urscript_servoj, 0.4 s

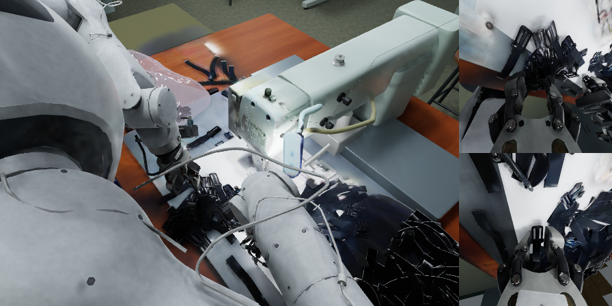R joints -21 -35 -10 -116 -52 -16 66, 320 -195 25, 20 2 -98, 98 4 20, 25. L joints 28 -54 6 -121 -108 43 60, 246 40 60, 16 -21 -96, 64 -72 26, 36. Camera 50 -396 720, 39 53 -75, 81 -59 0
servoj([-0.3579, -0.6184, -0.1784, -2.0259, -0.9079, -0.2720, 1.1440]) # right
rq_move(202) # right
servoj([0.4846, -0.9498, 0.1130, -2.1183, -1.8910, 0.7506, 1.0463]) # left
rq_move(178) # left

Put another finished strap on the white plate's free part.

servoj([-0.3670, -0.6185, -0.1853, -2.0119, -0.9117, -0.2763, 1.1281]) # right
rq_move(179) # right
servoj([0.5116, -1.0981, 0.1665, -2.0947, -1.9617, 0.6815, 1.1955]) # left
rq_move(179) # left
